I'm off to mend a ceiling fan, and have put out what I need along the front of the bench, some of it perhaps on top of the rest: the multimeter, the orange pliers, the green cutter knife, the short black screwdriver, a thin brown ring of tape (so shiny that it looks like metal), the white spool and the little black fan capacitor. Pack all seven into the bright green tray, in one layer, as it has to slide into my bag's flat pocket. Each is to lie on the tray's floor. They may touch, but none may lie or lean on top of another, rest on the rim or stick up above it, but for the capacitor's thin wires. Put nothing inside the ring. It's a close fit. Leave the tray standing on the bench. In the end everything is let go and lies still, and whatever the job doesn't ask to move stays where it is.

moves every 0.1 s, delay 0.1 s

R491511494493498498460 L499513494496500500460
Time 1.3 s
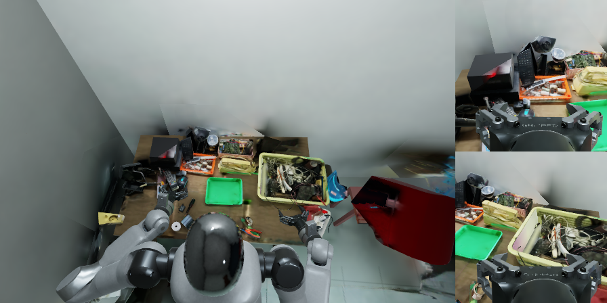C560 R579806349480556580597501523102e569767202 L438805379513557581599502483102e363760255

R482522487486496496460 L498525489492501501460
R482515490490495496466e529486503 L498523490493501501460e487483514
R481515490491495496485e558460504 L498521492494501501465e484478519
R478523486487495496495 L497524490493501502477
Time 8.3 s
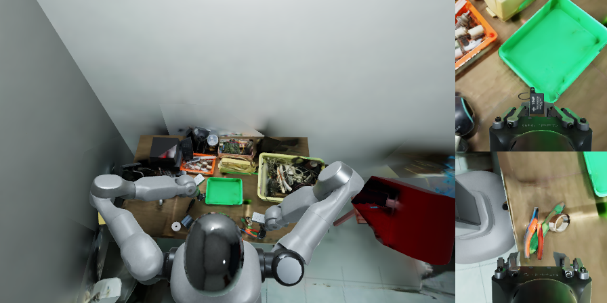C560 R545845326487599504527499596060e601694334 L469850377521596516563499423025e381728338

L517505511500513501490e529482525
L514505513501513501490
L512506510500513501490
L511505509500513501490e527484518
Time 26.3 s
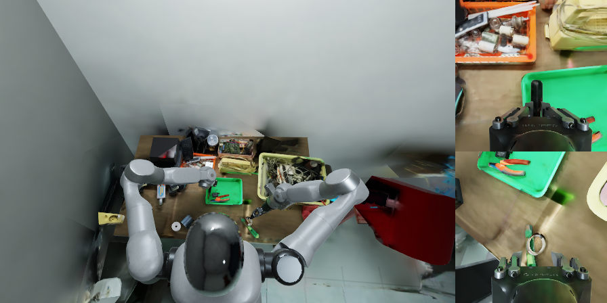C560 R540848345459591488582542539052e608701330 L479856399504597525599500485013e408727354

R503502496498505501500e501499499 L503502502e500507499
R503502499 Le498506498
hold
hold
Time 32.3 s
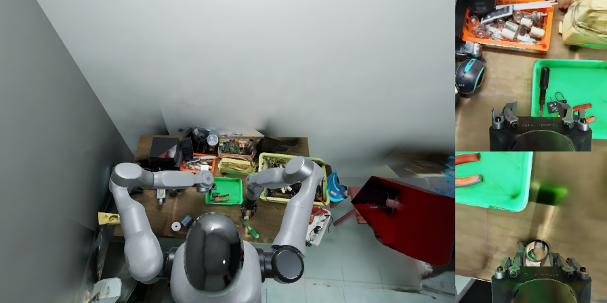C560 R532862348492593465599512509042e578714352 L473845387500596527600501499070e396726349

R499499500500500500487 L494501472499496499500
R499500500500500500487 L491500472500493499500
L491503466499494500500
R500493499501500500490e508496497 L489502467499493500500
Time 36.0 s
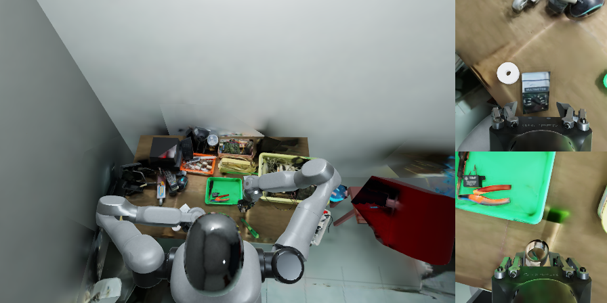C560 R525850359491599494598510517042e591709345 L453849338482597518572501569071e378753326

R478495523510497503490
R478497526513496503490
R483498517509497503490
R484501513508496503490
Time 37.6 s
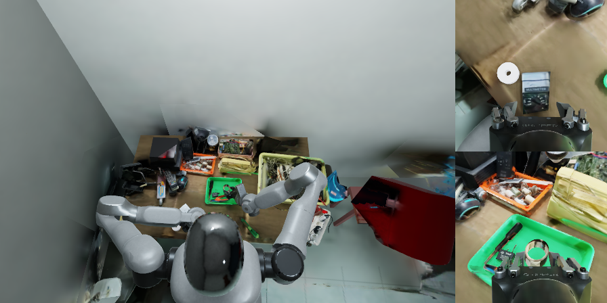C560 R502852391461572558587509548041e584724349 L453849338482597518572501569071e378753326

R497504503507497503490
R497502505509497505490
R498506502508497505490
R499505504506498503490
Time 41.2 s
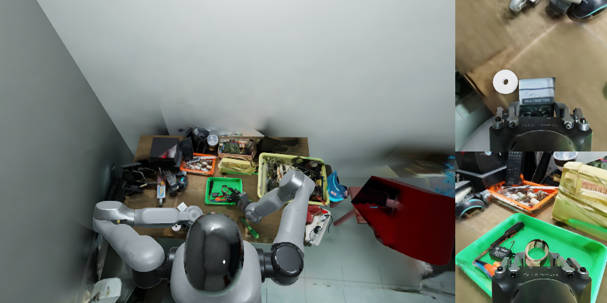C560 R499863394450556566583508555041e577739349 L449856342482597518573501569059e375755320

L501492501
L501494500
L501496500
L501498500
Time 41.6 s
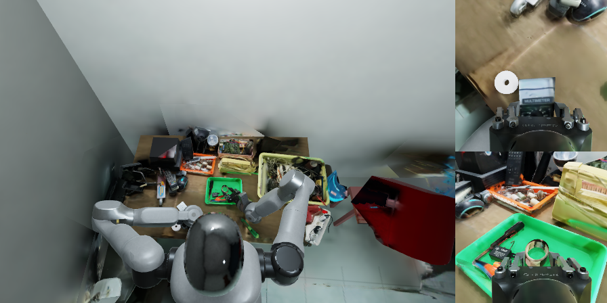C560 R499862394450556566583508555041e577739349 L449853342482597518573500569059e375754321

hold
hold
R500500500500500500514
R500500500500500500509
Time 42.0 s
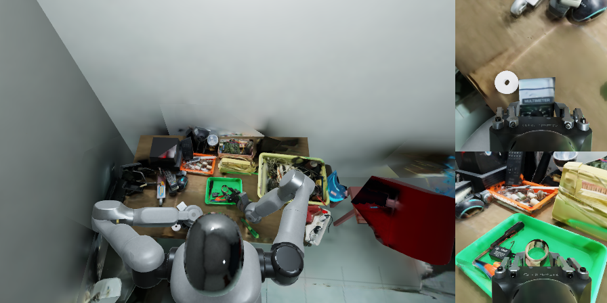C560 R499862394450556566583508555042e577739349 L449853342482597518573500569059e375754321

R500500500500500500506
hold
hold
hold
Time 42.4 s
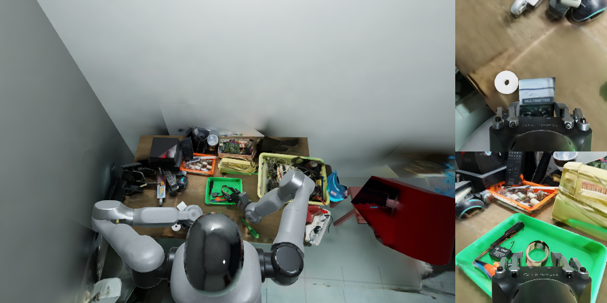C560 R499862394450556566583508555050e577738349 L449853342482597518573500569059e375754321

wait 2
R501491500
R501481501
R503470501
R504466500e524476495
R502475499e523485493
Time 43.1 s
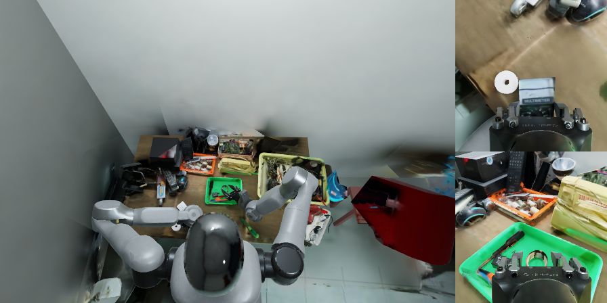C560 R500854395450556566583508556050e580732350 L449853342482597518573500569059e375754321

R506478490498501499489 L511498508500503500490
R511477480496500497489 L521496516500506500490
R511479480496499497492 L521496518501505500490
R515490476496499497500 L520496518501504501490
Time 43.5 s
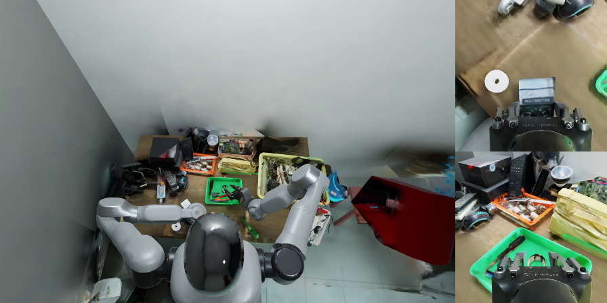C560 R503845391452560564583507555040e587724347 L455852345483597519576500565059e379755325

R519499470496499497500e522495489 L525496520500505501490
R522503465496500497500e524498486 L529495524500505500490
R515502476497501498500 L518497517e517493520
R513503474496499498500 L518498517501503500490e518490521
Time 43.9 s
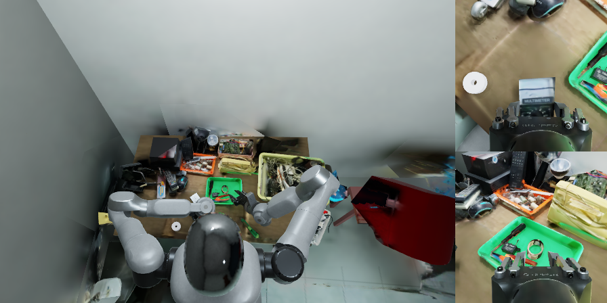C560 R510844379454565561583507555039e594720343 L466849353485597520580500560059e389756333

R517502472497499497500 L522498520501505501490
R521504467496500497500 L528497523500505500490
R513503477497500498500e516500489 L517499516
R514502478497500498500e517500488 L517500518501503501490e519489517
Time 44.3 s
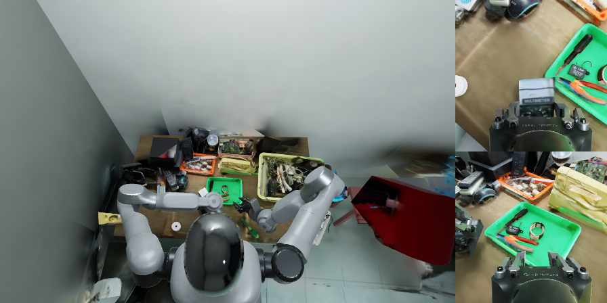C560 R516845370456569558583506556039e598718341 L475848359486597521583500555059e397754340

R517502473496500497500 L523502519500505501490e526487521
R517503471495499497500 L525500523501506500490
R517502472496499496500 L521503522500505501490
R519503470495499495500 L525504521500506501490
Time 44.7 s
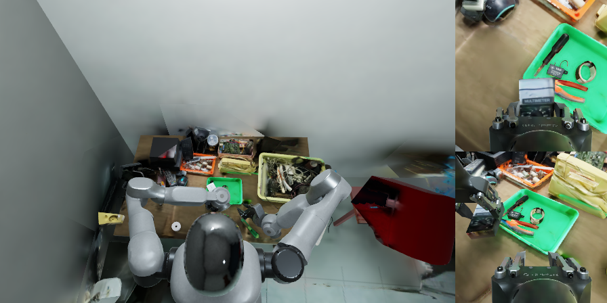C560 R522846360458573554583506556039e602717337 L485849365487597522587500549059e406751346

R513503476496499497500e510497492 L519502517501504500490e520488513
R512501479496500497500e510497492 L516504516501504500490e518486512
R515502475495500496500 L518505520501507501490
R516502473494499495500 L522506520500508501490
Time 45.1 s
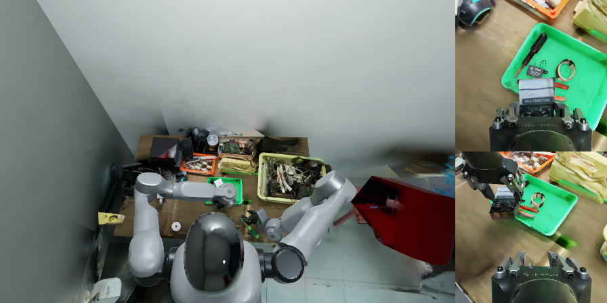C560 R527847351462578549582505557039e605715335 L494849371489597523591500542059e415749350

R515503475494499495500 L519507519500507501490
R513502478494499495500 L517507517500507500490
R512502479494499495500 L515506515500507500490
R511501482495499495500 L513505514500507500490
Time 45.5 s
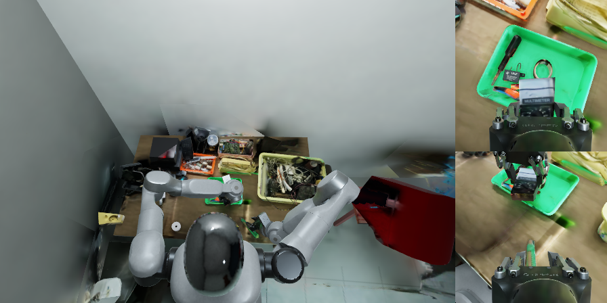C560 R534849341468585541582503558039e606711334 L504852378492597524595500530059e423749352

R510501482495499495500 L513505513501508500490
R508501484494499495500 L511505512501508501490
R507500485494499495500 L510504510500508501490
R506500488495499495500 L509503510500507500490
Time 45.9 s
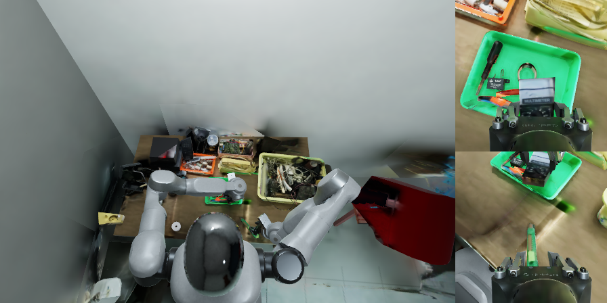C560 R537849335473590534581502558039e605709334 L509853381495597525598500520059e427749353

R505500488495499495500 L506503510500507500490
R502500493497499497500 L504503506500505501490
R500499495497499498500e501497499 L503502506501504501490e502505498
R502500494497499497500e501497499 L503502505501505500490e501505498
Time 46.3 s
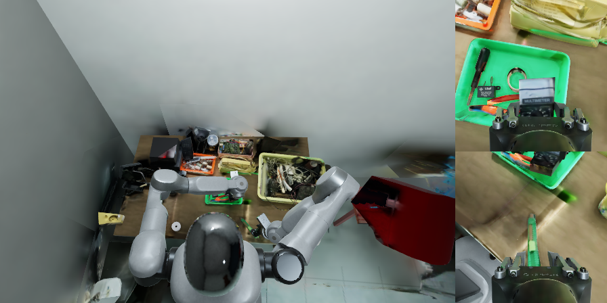C560 R540850331478593528581501559039e604707335 L512854384497597526599500511059e430748353

R501499495497499497500 L503503503500505500490
R500499497 L501502503
R499498498498499498500 L501502504
R501499495496499497500 L503502504500502500490
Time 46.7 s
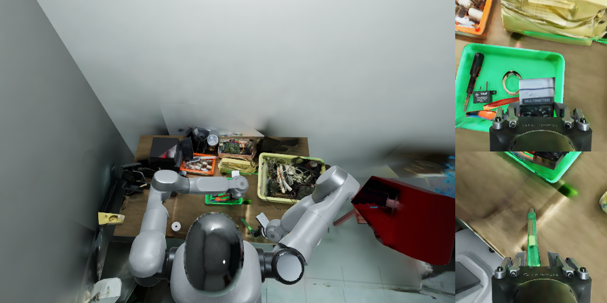C560 R541850329482595524581500559039e603706336 L514854385498597526600500506059e430749353

R500499495497499497500 L503502504
R498499498 L501502503
R497499498 L500501502
R498500498 L499501501
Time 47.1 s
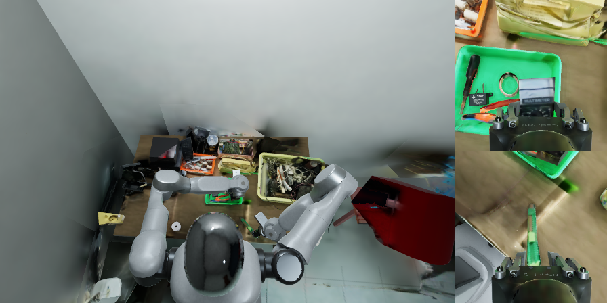C560 R541850329485596522580499560039e602705337 L515855386499597526600500505059e431749353

R499500498 L499501501
R499500498 L499501501
R499500498
R499500499
R499500500
hold
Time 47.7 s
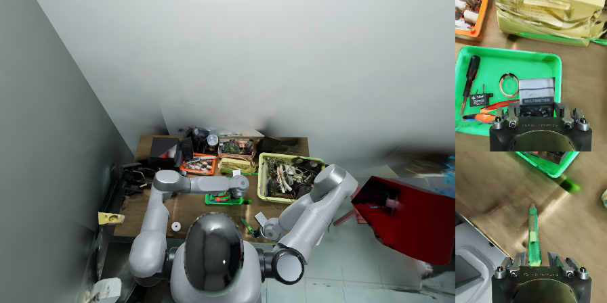C560 R541850328484596521580500560039e601706337 L515855386499597526600500505059e432749353

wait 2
R497510503 L500506502
R493521507500499500500 L500511504
R493526510 L499516502
R494525509 L499518501
R496521507 L499516499
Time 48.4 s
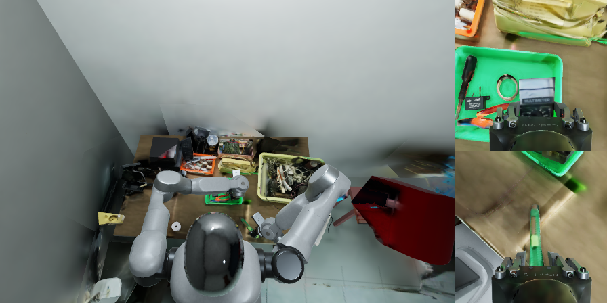C560 R539857330484597521579500561039e599712340 L515859387499596526600500504059e433751352

R497518506 L499513499e501514494
R498513505 L500507500e500512494
R498510503 L500503498
R498505502500500500474
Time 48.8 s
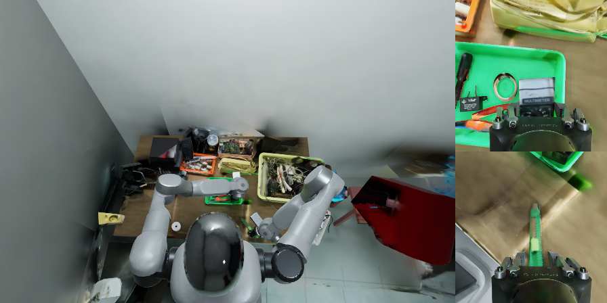C560 R538864331484597521579500561039e596717342 L515863388499596526600500504059e433755350

R499502502500500500474
R500500502500500501482
R500500502500500500488
R502500503501500500488e497498502
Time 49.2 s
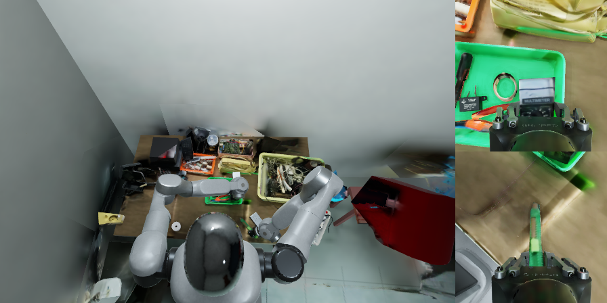C560 R537864331484597520579501561026e596718342 L515863388499596526600500504059e433755350

R502500502501500500488
R501492501
R500485500
R499487499
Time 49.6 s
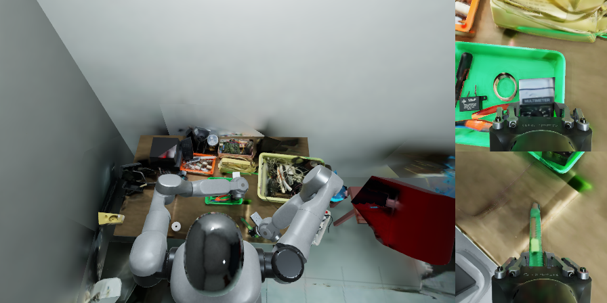C560 R537863332484596521579500561026e595717343 L515863387499596526600500505059e433755350

R500489498
R501489498
R500488499
R500490498
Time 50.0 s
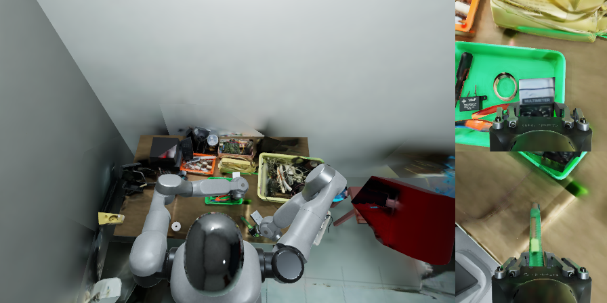C560 R537858332484596521579500561026e597712342 L515863387499596526600500505059e433755350

R500492499
R501493498 Le499506497
R500493498 Le499506497
R500493498
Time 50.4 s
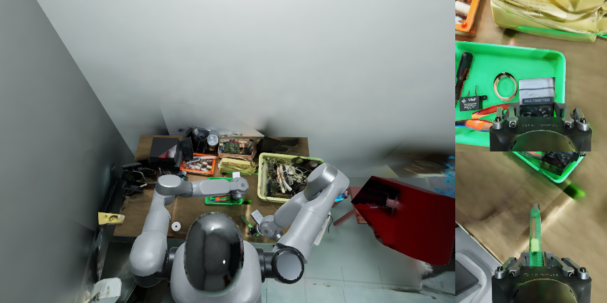C560 R537855332484596521579500561026e597709341 L515863387499596526600500505059e433756350

R500494499
R500497498
R500499498
R500499498
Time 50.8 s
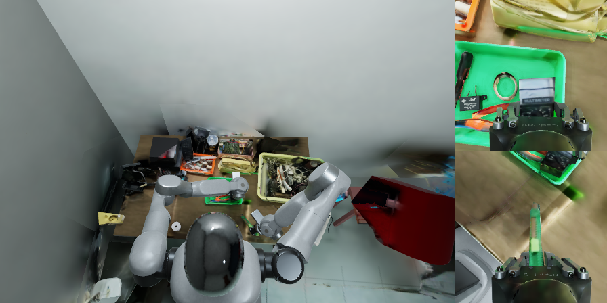C560 R537854333484596521579500561026e598708340 L515863387499596526600500505059e433756350

R500499498
R500499498
hold
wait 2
L500500500500500500514
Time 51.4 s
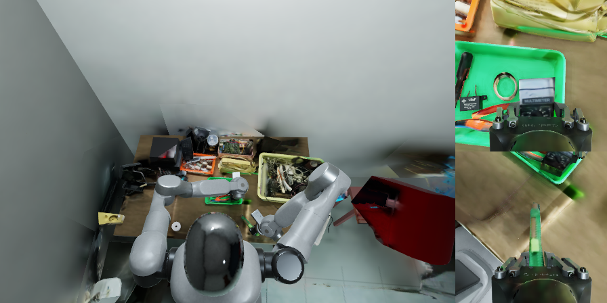C560 R537853332484596521579500561026e598708340 L515863387499596526600500505059e433757350

hold
hold
L501498503500500500494
L501498503500500500491
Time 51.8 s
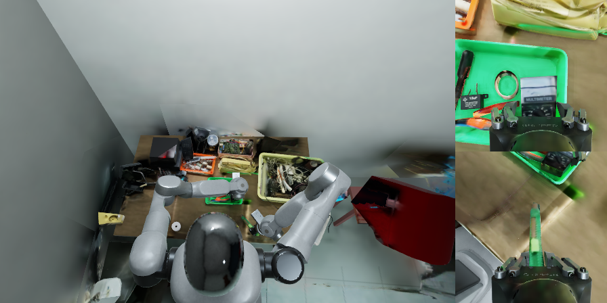C560 R537853332484596521579500561026e598708340 L515864387498597526600500505070e433757349

L502497502501500500493
L502498501
hold
hold
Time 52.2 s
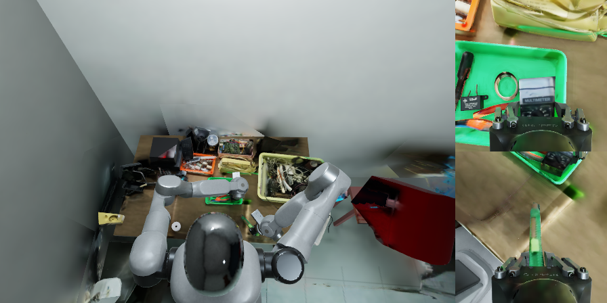C560 R537853332484596521579500561026e598708340 L515863387499597526600500505063e433757350

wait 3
L500490500
L500481500
L501470500
L500465500
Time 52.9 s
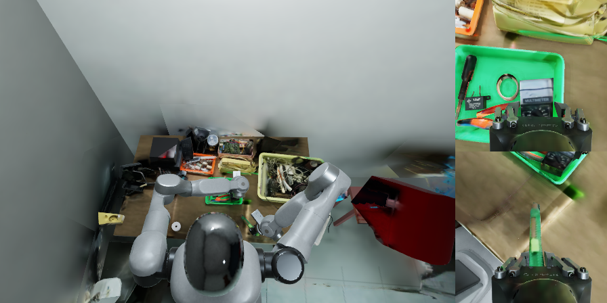C560 R537853332484596521579500561026e598708340 L515858387498596526600501504063e432754351

L501474500
L492479493500503499500
L480480486499505500500
L481480487500506500500
